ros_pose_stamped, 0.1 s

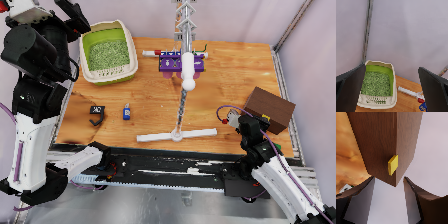R 192 -363 113, 79 -38 -49, 43 -23 87, 45. L 249 322 572, 93 29 21, 24 -94 26, 87. Camera -193 27 921, 46 2 -89, 6 -100 1
right_pose: {position: {x: 0.1924, y: -0.3632, z: 0.1130}, orientation: {x: 0.733, y: 0.453, z: 0.275, w: 0.426}}
right_gripper: {position: 0.0449}
left_pose: {position: {x: 0.2486, y: 0.3219, z: 0.5723}, orientation: {x: -0.604, y: -0.179, z: -0.776, w: 0.013}}
left_gripper: {position: 0.0874}

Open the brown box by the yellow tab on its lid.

right_pose: {position: {x: 0.1944, y: -0.3679, z: 0.1213}, orientation: {x: 0.729, y: 0.439, z: 0.277, w: 0.447}}
right_gripper: {position: 0.0439}
